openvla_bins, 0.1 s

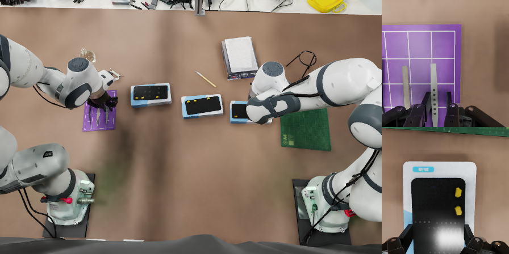R 276 -74 1194, 0 36 93, -2 93 -36, 74. L -392 -88 1215, 0 37 93, 100 -6 3, 26. Camera 1118, 0 -36 -93

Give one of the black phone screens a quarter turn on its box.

128 124 118 128 127 128 193 128 128 128 128 128 128 73
